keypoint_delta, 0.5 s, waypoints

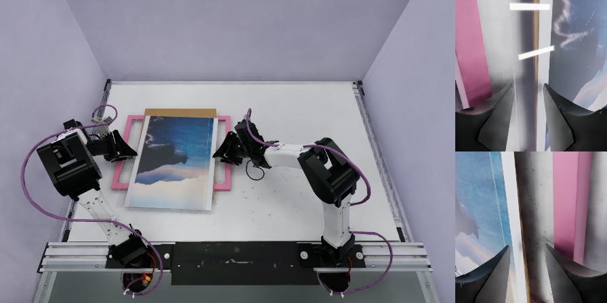R -28 897 508, -62 65 45, 70 71 -5, 36. L -363 904 522, 61 63 48, 73 -68 -3, 31. Camera 934, 0 86 51, 100 0 0

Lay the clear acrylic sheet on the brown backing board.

R497492492500483516503492516 L510512497506492495518491494
